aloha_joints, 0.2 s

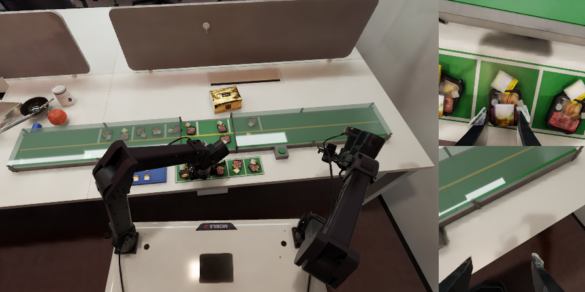R joints -35 51 48 -46 -7 -6, 225 -434 167, 57 -28 -77, -44 -90 0, 57. L joints -54 103 69 -47 -18 -65, 248 47 27, 28 6 -96, 22 -98 0, 31. Camera -166 0 866, 54 -2 -84, -3 -100 1
[-0.938, 1.806, 1.207, -0.818, -0.314, -1.137, 0.35, -0.607, 0.883, 0.830, -0.802, -0.116, -0.106, 0.65]

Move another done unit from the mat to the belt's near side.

[-0.951, 1.804, 1.267, -0.879, -0.315, -1.132, 0.63, -0.607, 0.883, 0.830, -0.802, -0.116, -0.106, 0.66]
